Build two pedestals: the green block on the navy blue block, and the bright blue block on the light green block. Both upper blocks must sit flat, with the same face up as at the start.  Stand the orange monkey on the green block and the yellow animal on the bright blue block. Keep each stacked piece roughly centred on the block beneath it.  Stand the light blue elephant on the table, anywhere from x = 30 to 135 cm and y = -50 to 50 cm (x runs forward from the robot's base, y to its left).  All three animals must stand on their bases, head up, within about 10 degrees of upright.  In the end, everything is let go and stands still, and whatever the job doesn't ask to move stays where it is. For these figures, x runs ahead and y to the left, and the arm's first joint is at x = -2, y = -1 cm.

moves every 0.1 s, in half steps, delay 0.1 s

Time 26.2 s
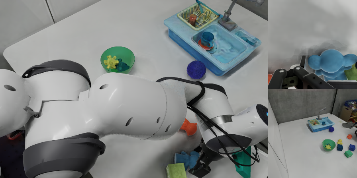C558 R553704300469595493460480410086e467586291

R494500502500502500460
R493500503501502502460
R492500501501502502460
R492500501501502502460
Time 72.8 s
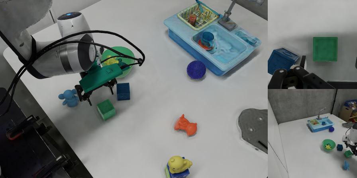C558 R469685354516596478414502448088e430524316

R507512506
R507512506
R507512506
R507510508
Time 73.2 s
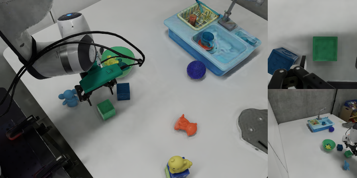C558 R469685354515596478415502448088e431524316

R507506508
R506504509
R504500505
hold
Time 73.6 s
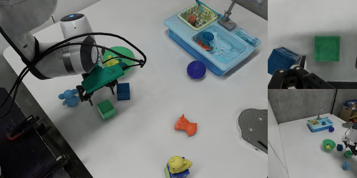C558 R470686355515597479415501448088e432525316

hold
hold
hold
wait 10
R506510498
